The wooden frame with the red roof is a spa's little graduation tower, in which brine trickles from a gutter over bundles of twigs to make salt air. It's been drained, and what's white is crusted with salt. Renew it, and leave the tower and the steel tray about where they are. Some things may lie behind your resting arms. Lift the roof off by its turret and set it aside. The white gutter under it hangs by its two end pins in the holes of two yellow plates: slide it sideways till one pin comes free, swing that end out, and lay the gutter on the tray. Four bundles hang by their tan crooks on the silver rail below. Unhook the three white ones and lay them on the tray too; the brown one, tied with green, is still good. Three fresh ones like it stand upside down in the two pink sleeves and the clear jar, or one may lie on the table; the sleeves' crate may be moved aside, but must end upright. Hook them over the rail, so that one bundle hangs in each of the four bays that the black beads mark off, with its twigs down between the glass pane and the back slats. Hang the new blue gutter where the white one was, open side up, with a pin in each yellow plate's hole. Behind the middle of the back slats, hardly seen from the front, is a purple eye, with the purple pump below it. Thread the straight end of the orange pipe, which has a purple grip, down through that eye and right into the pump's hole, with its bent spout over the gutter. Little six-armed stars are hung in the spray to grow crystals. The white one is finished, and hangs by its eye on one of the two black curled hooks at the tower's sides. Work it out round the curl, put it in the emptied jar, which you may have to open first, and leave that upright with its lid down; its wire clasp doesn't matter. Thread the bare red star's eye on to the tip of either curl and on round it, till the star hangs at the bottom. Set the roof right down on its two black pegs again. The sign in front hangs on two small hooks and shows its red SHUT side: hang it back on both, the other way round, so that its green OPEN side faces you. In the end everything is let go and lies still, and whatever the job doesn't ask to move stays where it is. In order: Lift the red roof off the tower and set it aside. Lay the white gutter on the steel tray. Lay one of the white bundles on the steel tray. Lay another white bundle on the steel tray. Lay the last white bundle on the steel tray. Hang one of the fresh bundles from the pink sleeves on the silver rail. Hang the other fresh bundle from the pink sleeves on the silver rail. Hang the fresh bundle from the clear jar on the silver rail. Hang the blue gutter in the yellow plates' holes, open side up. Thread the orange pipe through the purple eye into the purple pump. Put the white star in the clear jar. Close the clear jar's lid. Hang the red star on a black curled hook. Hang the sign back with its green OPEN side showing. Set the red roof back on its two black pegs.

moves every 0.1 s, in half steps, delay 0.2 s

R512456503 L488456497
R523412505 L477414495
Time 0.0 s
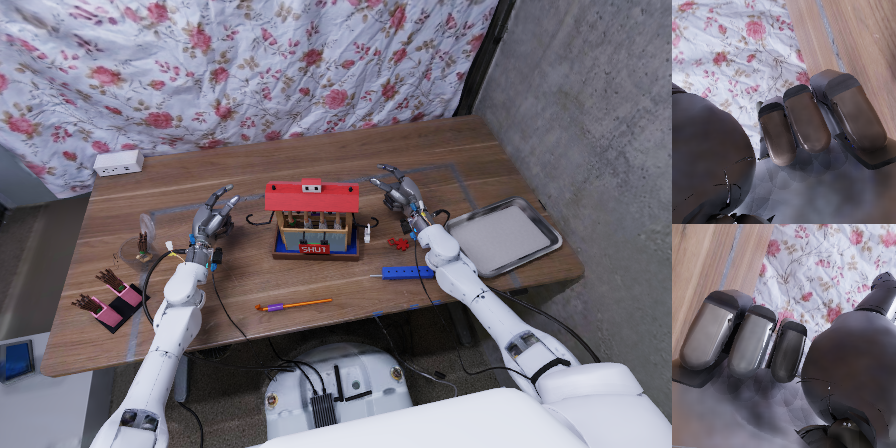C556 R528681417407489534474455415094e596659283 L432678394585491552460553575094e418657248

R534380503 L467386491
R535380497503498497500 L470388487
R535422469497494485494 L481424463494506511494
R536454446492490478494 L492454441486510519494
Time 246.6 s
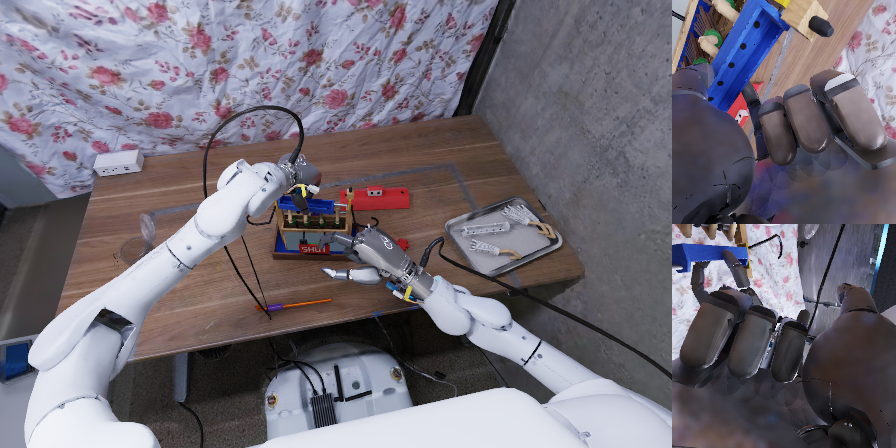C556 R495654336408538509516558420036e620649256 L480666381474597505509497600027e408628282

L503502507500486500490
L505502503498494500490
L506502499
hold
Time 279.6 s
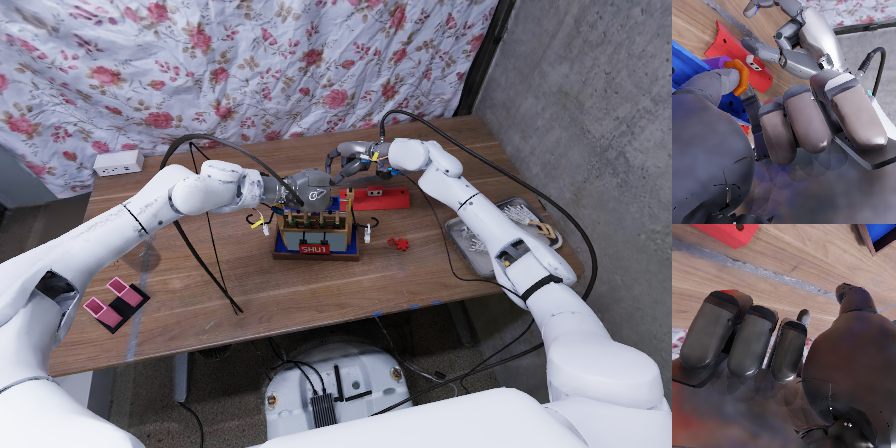C556 R496679415448583480517488402036e589635317 L486665386493558581597486518000e399603285

L500500500500500500514
L500498500500500500510
L500496500500500500515
L500492500500500500509
L498494500
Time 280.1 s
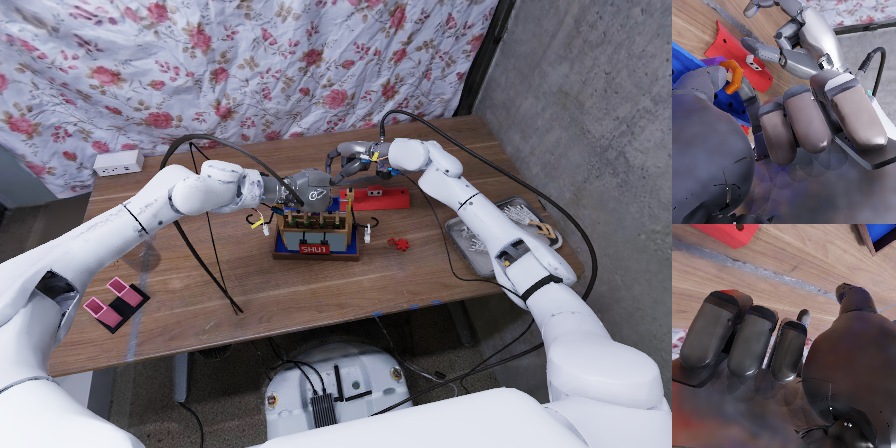C556 R496679415448583480517488402036e589635317 L486665386493558581597486518013e399603285

hold
hold
hold
hold
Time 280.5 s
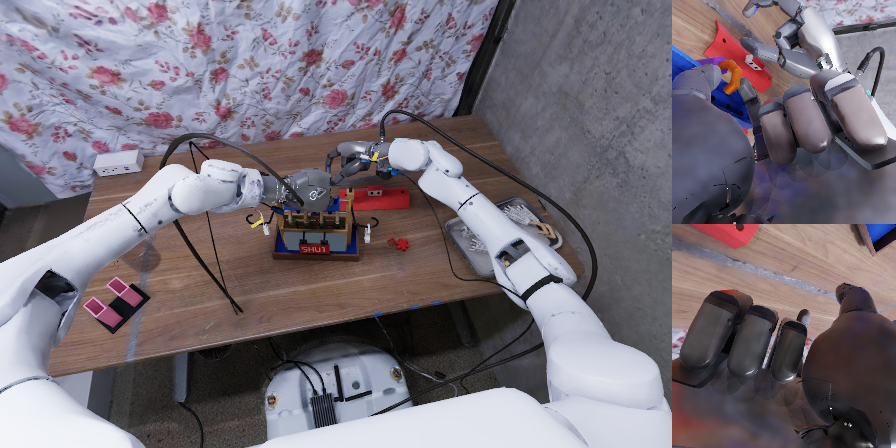C556 R496679415448583480517488402036e589635317 L486664386494558581597486518017e399603285

hold
hold
hold
hold
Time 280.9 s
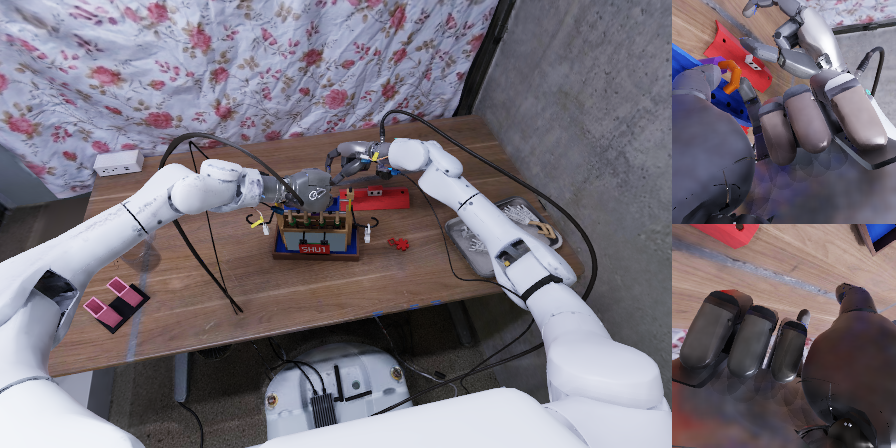C556 R496679415448583480517488402036e589635317 L486664386494558581597486518017e399603285

hold
hold
R530500494500500502500 L501494494
R559500490501502506500 L502490490
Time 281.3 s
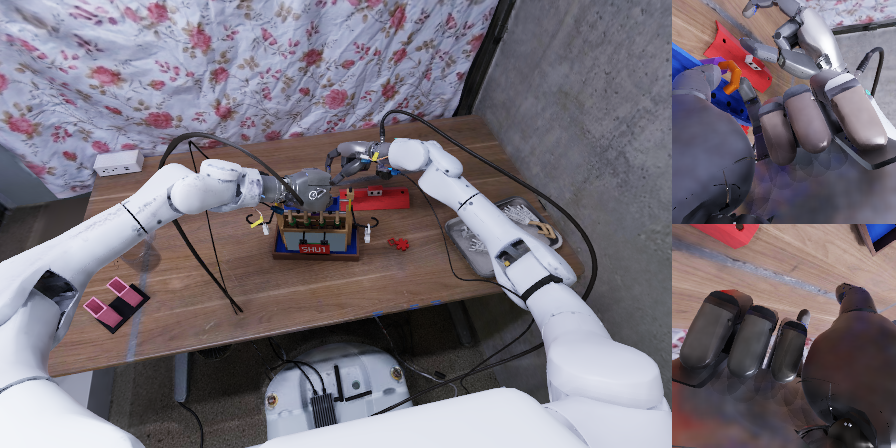C556 R496679415448583480517488402036e591635316 L486664386493558581597486518017e399603285

R582504491501504506500 L501486488
R581508483500506508500 L502480482500500500506
R576506478502506511500 L501474476500500500506
R575510473502504509500 L502470474
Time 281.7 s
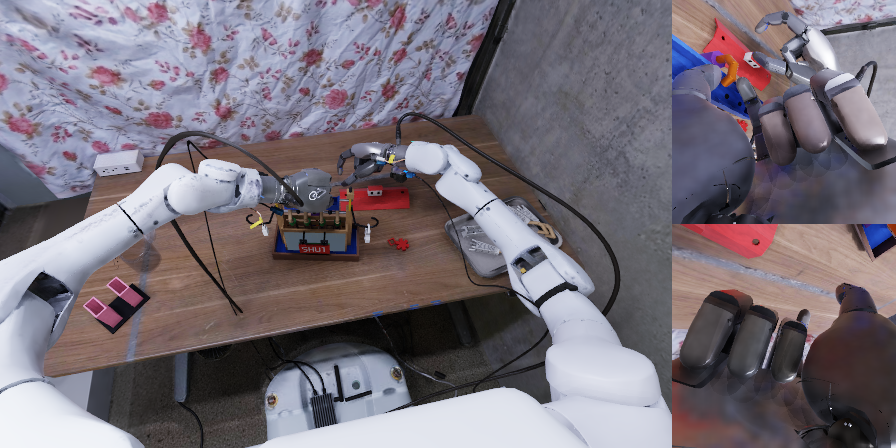C556 R509677413443580482516489402036e598636312 L486661383493558581597486518019e397601283

R570512462502506511509 L500468473502498498505
R562508452501508515509 L500468473503496495505
R557512443501506516500 L500468473504496493500
R547514434502506519508e545524416 L494478480505494487500
